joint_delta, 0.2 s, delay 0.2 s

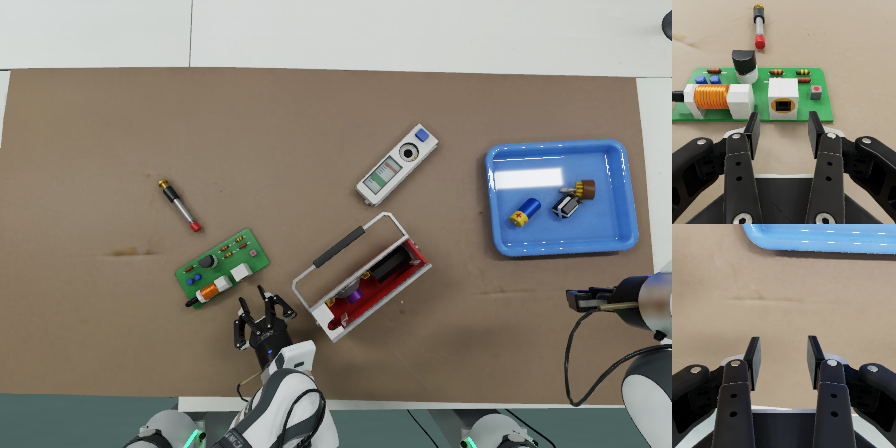R joints 4 -30 -8 -139 -5 109 -5, 391 -439 221, 0 0 -100, 10 -100 0, 38. L joints -24 -2 -43 -149 72 112 -146, 369 177 61, 74 48 -47, 54 -84 0, 45. Camera 440 -9 867, 11 1 -99, 1 -100 0

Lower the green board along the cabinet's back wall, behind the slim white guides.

R499494501495499502500501 L521526525499557513481500
